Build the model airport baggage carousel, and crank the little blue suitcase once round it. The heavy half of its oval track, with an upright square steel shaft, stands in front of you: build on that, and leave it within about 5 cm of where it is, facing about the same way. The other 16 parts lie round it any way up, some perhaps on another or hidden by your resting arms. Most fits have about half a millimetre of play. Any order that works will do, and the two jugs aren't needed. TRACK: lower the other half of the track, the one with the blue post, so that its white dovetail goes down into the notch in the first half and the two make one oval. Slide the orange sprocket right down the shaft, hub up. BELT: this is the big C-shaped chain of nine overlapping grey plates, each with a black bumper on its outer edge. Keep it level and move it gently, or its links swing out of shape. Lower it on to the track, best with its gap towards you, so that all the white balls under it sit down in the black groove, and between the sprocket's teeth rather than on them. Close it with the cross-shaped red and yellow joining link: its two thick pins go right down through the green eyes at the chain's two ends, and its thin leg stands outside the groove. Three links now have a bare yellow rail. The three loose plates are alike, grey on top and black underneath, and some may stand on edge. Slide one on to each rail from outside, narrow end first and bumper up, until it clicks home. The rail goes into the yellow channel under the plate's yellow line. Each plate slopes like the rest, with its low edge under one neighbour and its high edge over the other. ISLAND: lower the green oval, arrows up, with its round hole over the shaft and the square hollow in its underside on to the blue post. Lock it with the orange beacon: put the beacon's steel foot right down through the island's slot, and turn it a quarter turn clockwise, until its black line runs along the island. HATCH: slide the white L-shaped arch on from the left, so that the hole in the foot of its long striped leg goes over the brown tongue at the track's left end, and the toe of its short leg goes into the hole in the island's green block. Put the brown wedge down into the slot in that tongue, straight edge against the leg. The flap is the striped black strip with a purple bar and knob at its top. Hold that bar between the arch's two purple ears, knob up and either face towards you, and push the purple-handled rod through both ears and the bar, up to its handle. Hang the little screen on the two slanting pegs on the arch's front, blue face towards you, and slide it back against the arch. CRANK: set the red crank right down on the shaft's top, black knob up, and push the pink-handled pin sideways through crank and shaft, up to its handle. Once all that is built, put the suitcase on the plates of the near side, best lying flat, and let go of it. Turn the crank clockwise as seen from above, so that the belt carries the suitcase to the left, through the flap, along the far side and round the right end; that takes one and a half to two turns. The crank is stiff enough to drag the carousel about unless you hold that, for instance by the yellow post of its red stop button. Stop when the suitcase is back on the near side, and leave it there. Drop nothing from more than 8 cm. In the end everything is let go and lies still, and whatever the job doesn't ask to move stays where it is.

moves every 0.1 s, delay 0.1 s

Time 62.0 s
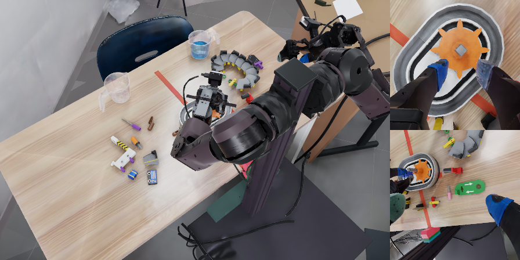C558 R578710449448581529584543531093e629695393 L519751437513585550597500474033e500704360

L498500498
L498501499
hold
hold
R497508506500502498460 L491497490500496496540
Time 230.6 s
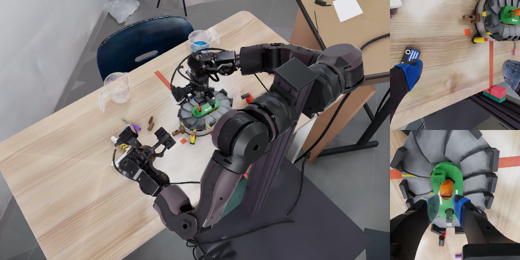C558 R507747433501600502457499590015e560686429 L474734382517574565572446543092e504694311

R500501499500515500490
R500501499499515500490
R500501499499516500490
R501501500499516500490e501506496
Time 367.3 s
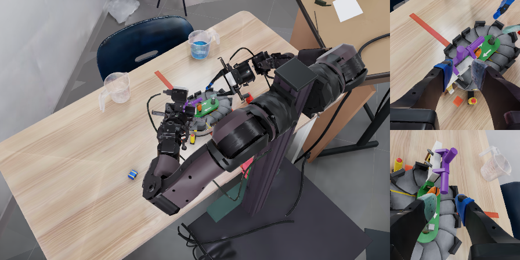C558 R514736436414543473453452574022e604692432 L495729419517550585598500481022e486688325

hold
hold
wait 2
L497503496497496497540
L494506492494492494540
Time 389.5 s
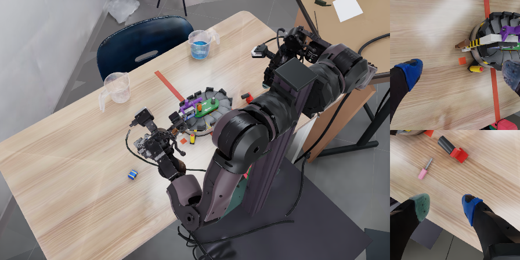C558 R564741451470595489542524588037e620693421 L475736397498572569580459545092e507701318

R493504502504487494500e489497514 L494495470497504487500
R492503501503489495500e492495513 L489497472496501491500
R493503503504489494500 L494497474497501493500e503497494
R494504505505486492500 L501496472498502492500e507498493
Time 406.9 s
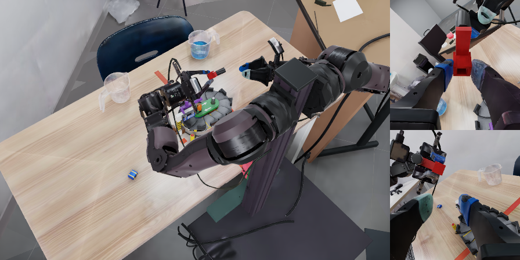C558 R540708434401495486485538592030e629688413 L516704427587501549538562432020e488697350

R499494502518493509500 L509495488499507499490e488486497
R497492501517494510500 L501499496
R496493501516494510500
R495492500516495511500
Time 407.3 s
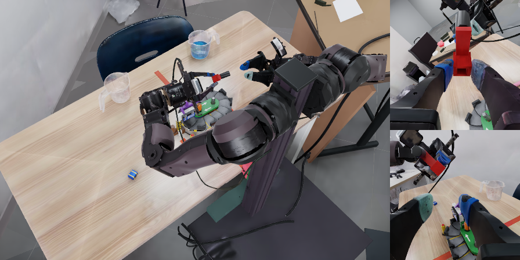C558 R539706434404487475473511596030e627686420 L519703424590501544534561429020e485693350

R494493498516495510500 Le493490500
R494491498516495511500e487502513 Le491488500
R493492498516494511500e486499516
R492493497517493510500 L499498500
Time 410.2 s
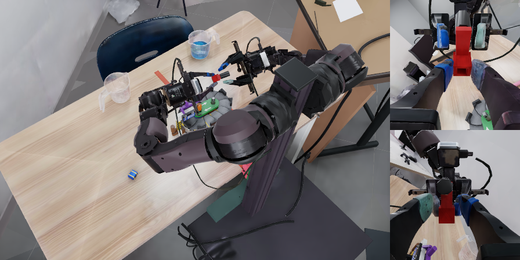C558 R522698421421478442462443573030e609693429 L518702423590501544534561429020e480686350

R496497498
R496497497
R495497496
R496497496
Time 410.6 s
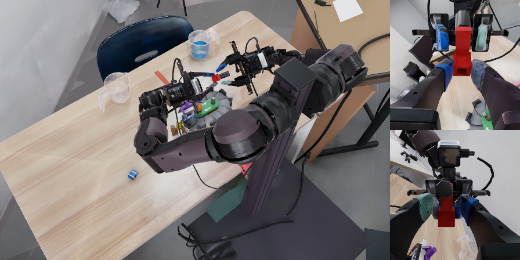C558 R521698421421479442462442572030e608693430 L518702423590501544534561429020e480686350

R498498498500499500470
R500498499500499500470
R500498499500499500485
R500499499500499500487
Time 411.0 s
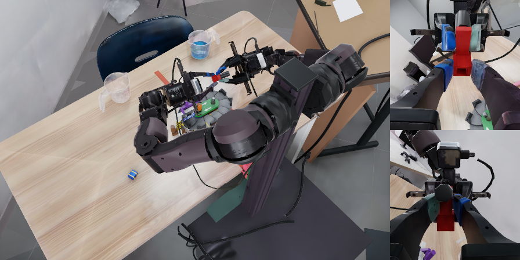C558 R520697420421479442462442572014e608693430 L518702424590501544534561429020e480686350

R500499499500499500487
R500499500500500500487
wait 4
L500500500499500500514
L500501500499500500512
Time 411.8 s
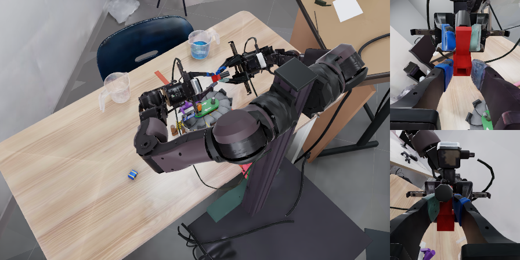C558 R520697420421480442462442572014e608693430 L518702424590501544535561429021e480686350

L500501500500500500509
hold
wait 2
L495500498
L490500495
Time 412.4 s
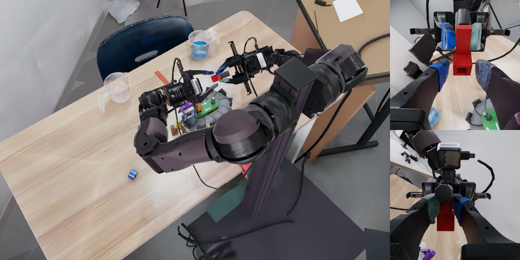C558 R520697420421479442462442572014e608693430 L518702423590500543534561429031e480686350

L485501494
L484501494
L489500496
L491500497
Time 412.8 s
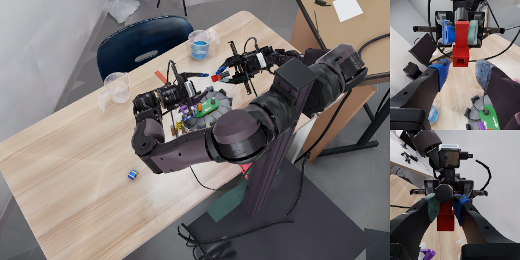C558 R520697420421479442462442572014e608693430 L514702421590500543534561428031e479685349

L491500497
L490500497
L491500497
L492500497
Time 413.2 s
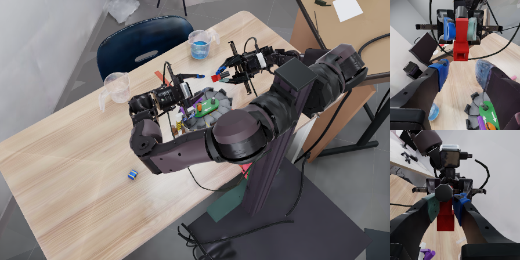C558 R520697420421479442462442572014e608693430 L511702419590500543534561428031e479684348

L492501497
L493500498
L495500499
L498500500
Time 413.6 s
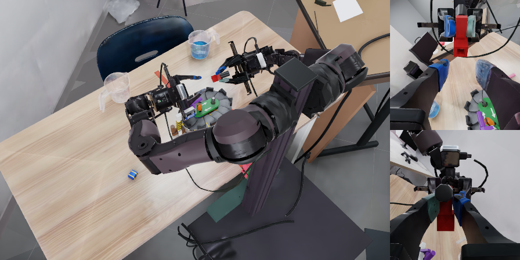C558 R520697420421479442462442572014e608693430 L509702419590500543534561428031e479684348

hold
hold
R499504502497504497490 L495503497496497499540
R498507505495508494490 L492506494492493497540
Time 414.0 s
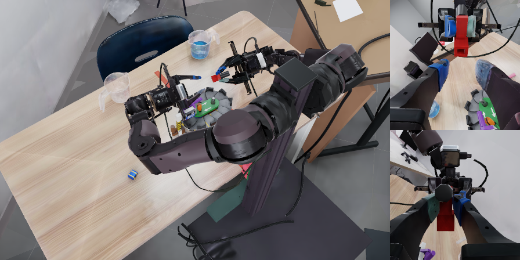C558 R519697421420479444463443574014e609693429 L508702419589501545535560428045e479684346

R500511505493510491490 L490509490488490494540
R501513507492512489490 L490510488486489492529
R501514508492514489490 L489511487486488492516
R501513507491514489490 L489511487486488492505
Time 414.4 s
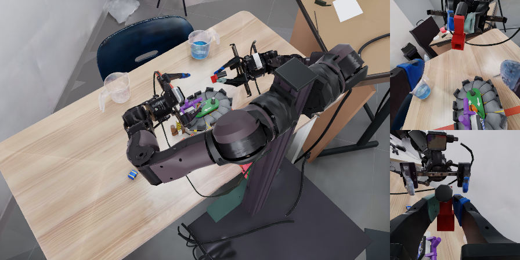C558 R519701424409486461470457585014e613693427 L504706415581502558552543426092e479683339

R501513507491513489490 L489511486485488492500
R501514506492513490490 L489511486486488493500
R500513507492514490490 L489511486486488493500
R500513506491513489490 L489511487485489492500
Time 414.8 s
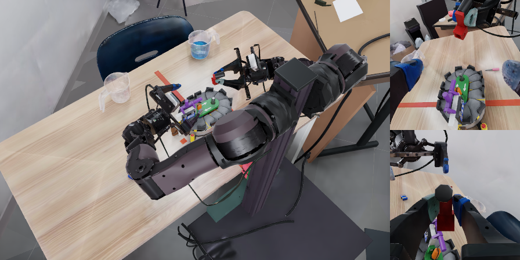C558 R518707427402498482483472595014e617692424 L499711410570508571568522430092e480680330

R500512506491513489490 L489510487485489492500
R500512507492513490490 L489510487486488492500
R500511507492513490490 L490511486486488492500
R499511507492514490490 L491512486486489493500
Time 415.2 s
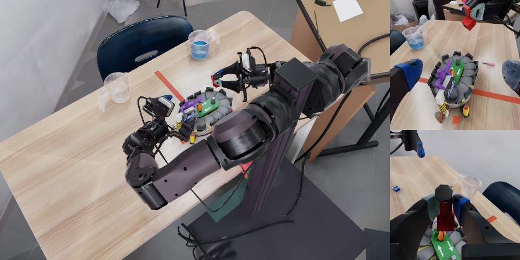C558 R518712431401514501499485599014e619693422 L494714405558515580581500441092e481676323

R499510506492514491490 L491512486486489493500
R498510505491513491490 L490511486485488492500
R498510506491513491490 L490512486485488492500
R497509507491513491490 L490511486486489493500
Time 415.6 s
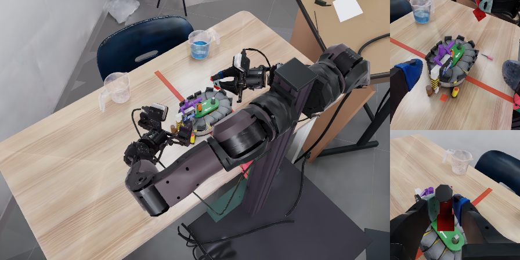C558 R518718434407530519518495598014e618695420 L490719400547527584588480457092e482671319

R497508507492514491490 L490511487486489493500
R496506507492514492490 L489511487486488493500
R495505506492513492490 L490511487486488492500
R494506506492513492490 L490511486486489492500
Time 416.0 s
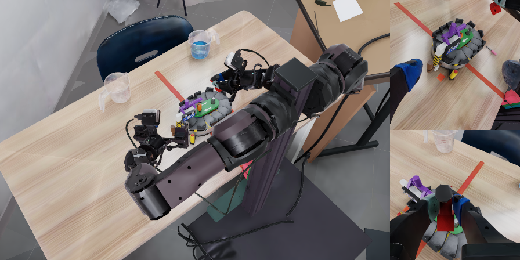C558 R519723437419548532539504592014e613699418 L485723395535539585591464479092e483667316

R493506507493513492490 L491511487486489493500
R494507507492513492490 L490511487486488493500
R494508508492513491490e472515492 L491509487486489492500
R494507509493513491490e469515489 L490510487486489493500
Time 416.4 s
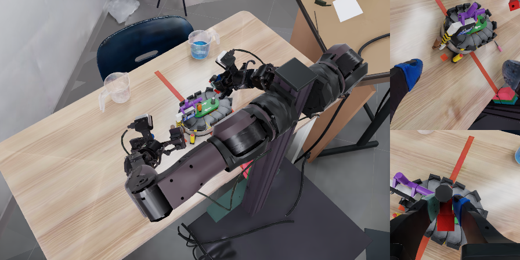C558 R518728440435564540556506583014e605703418 L481728390527554580588452503092e483664314

R494507509492515492490 L490511488491490498500
R494502505495509496490 L495505493492493494500
R494502506496508496490 L495505492489492491500e551576475
R497508508494512492490e472507490 L491505492485488488500e554583476
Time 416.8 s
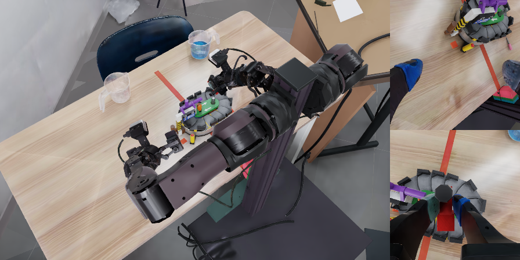C558 R517731442449574543569507572014e594707415 L479731388522561576587453512092e485666313

R496509509493514491490e465507487 L483509480481479485500e557583477
R493508506491514492490 L476516461477473484500e557571477
R493509507491513492490 L469516452476470484500e553557479
R494502507496508496490 L473514451480473486500e547544483
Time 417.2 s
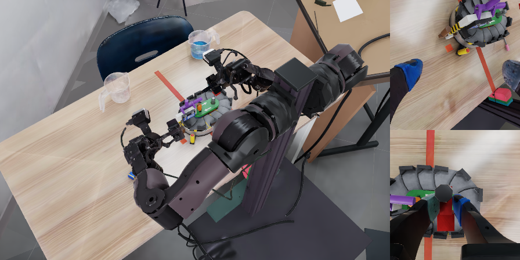C558 R517736445469586541582502557014e585708413 L478732392523568570583449522092e491679312

R495501505500504499490e486503486 L482510460487480489500e537532489
R498505503e490506481 L494506478495489494500
R499511496497501500490 L501503495499497498500
R501512496497501498490 L501501499e510513504
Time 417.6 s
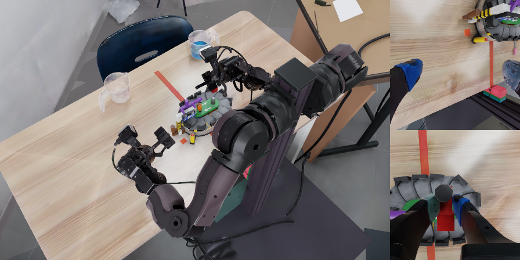C558 R515737447472586542585502553014e580708410 L474734382517574565573446542092e500689309

R500509500 Le511517506
R500508501499501499490e495502490 L500498504503498499500
R500507501e495502490 L500498503
R500505498
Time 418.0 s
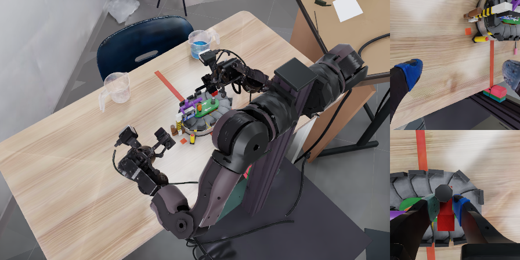C558 R515740447473587542585501552014e579709408 L474735382517574565572445543092e502692310

R500503498 Le507510505
Le507510505
L500499502
hold
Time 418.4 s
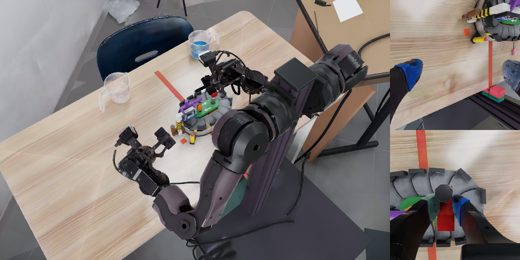C558 R515740447473587541585502552014e578709407 L474735382518574565572445543092e504694311

hold
hold
hold
hold
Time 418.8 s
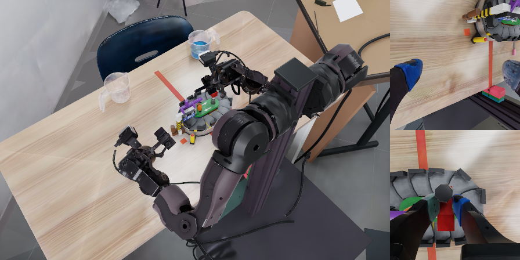C558 R515741447473587541585501552014e578709407 L474735382517574565572445543092e504694311

hold
R500501500
R500503499
R499503499
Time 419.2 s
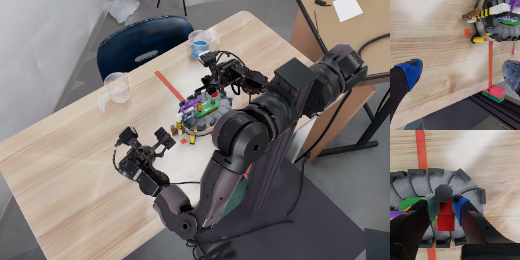C558 R515741447473587541585501552014e578709407 L474735382517574565572445543092e504694311

R499503499500499500490
R499503499
R500504499
R500503499
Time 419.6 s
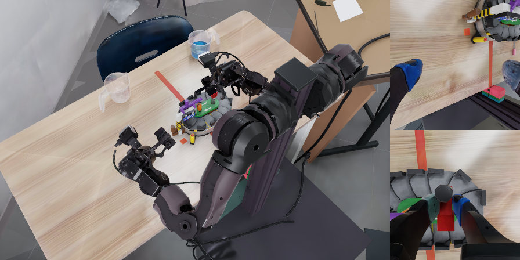C558 R515742447473587542585500553014e578709406 L474735382517574565572445543092e504694311

R500502499
hold
hold
R499502499
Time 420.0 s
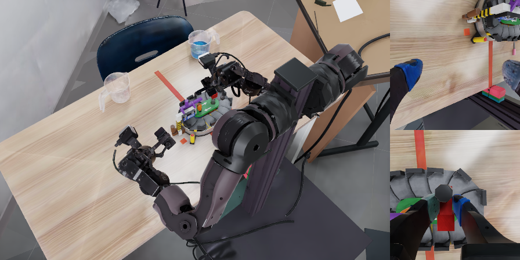C558 R515742447473587542585500553014e578709406 L474735382517574565572445543092e504694311

R498503498500499500490
R499504498
R499503498
R500502498
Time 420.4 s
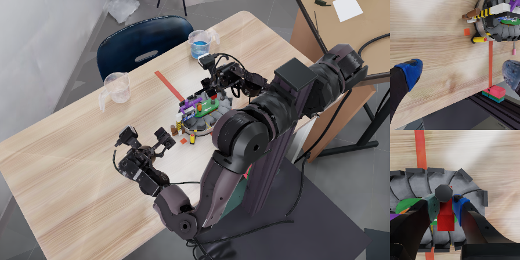C558 R515744447473587542585500553014e578710406 L474735382517574565572445543092e504694311

hold
hold
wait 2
R499501500
R499502500
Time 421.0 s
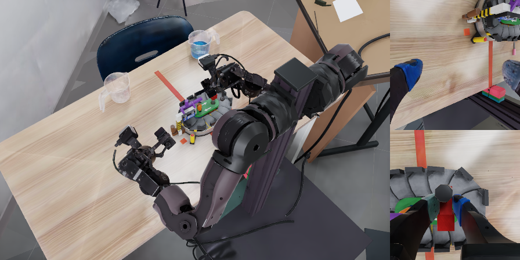C558 R515744446473587542585501553014e578710406 L474735382517574565572445543092e504694311

R500503499500499500490
R500503499
R500503499
R500503500500499500490
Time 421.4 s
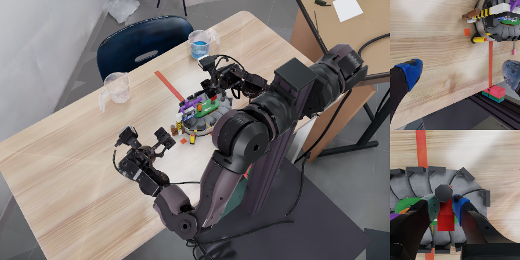C558 R515745446473587542584501554014e578710405 L474735382517574565572445543092e504694311

R500503500
R500504500
R501504500
R501503499
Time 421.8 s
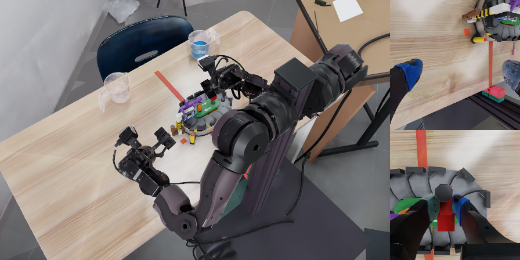C558 R515745446472586542584501555014e579710405 L474735382517574565572445543092e504694311

R501503499
R501503499
R501503499
R500503499
R500503499
R501503499
R501503499
R501503499
R500503499
R501503499
R501503499
R500500499
R500497499
R500494500
R500491500
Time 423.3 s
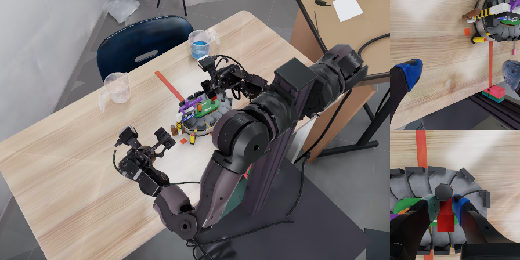C558 R515745446472587541584501555014e579710405 L474735382517574565572445543092e504694311

R499490501
R498488503
R498490504
R498493504
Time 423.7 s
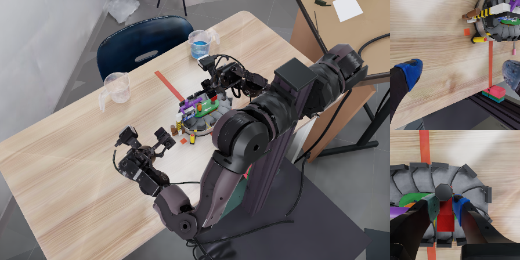C558 R515743445472587539583502555014e578710406 L474735382517574565572445543092e504694311

R499496503
R499496503
R499496503
R499496503
R499497502
R500498501
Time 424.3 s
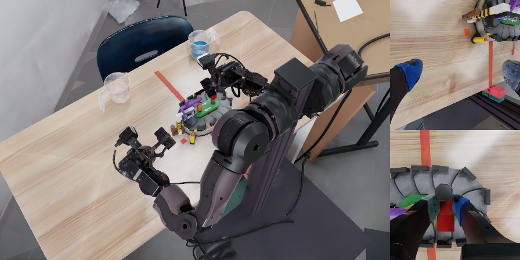C558 R514742445472587540583501555014e578709406 L474735382517574565572445543092e504694311

hold
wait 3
R500500501501500501490
R501500502
R502502501501500501490
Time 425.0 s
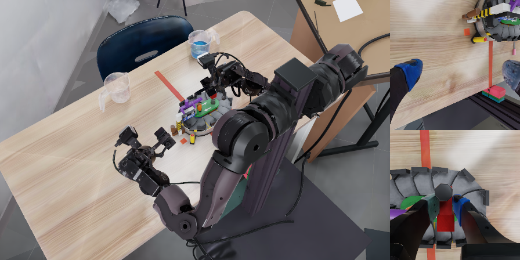C558 R514741446471586541583501555014e579709406 L474735382517574565572445543092e504694311

R502502502
R502504500
R502504499
R502504499
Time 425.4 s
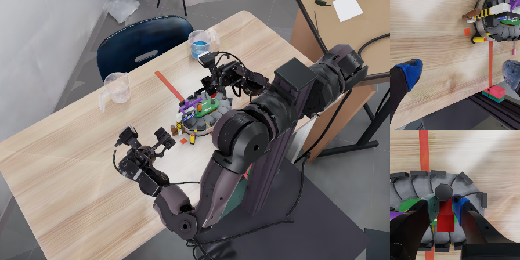C558 R514741447470585543583501555014e579710406 L474735382517574565572445543092e504694311

R502504499
R502503500
R502503499
R502503499
R501503499
hold
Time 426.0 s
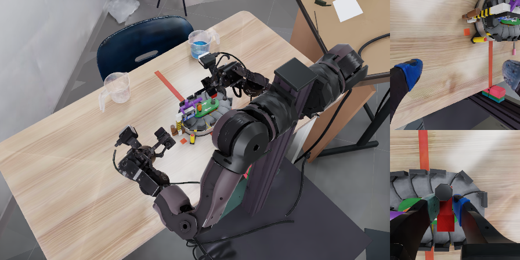C558 R515742447470585543583501555014e579710406 L474735382517574565572445543092e504694311

hold
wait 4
R500502500
R500504499501499500490
R500505498
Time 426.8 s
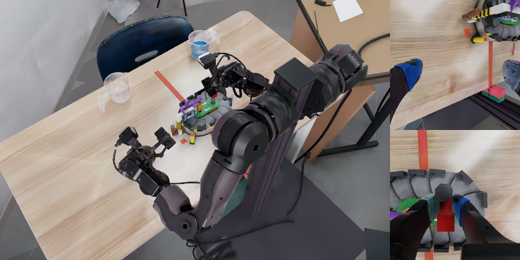C558 R515743447470585543583501555014e580710406 L474735382517574565572445543092e504694311

R500506498
R500504498
hold
hold
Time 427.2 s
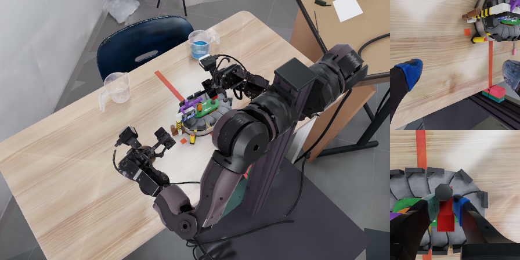C558 R515744447471585543583501555014e580710405 L474735382517574565572445543092e504694311

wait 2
R499498499499499500490
R499496499
R498494500500499500490
R498493500
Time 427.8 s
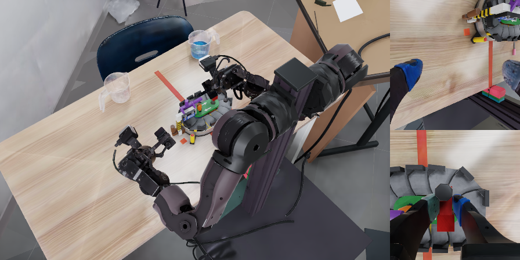C558 R515744446471586541583501556014e580710405 L474735382517574565572445543092e504694311

R497497500
R497501501
R499501501
hold
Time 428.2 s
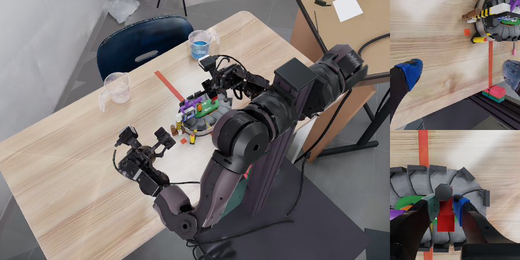C558 R515744446470586542583501556014e580710405 L474735382517574565572445543092e504694311

hold
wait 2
R499498501500498500490
R499496501
R498494502
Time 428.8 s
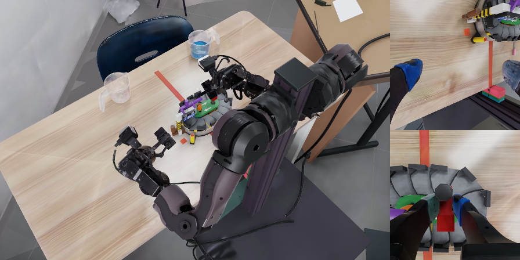C558 R515744445470586541582501558014e580710405 L474735382517574565572445543092e504694311

R498493502
R498498502
R499502501
R500503501
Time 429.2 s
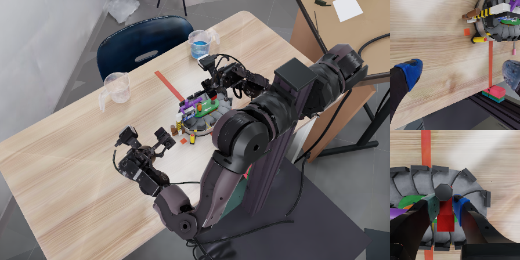C558 R514743446469586541582501558014e580710406 L474735382517574565572445543092e504694311

R501502500
hold
hold
R500501500500499500490
R500502500
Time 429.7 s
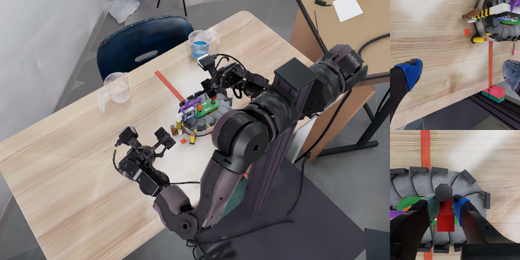C558 R514743446469586541581501558014e580710406 L474735382517574565572445543092e504694311

R501503501
R502504500
R502504500
R502505500
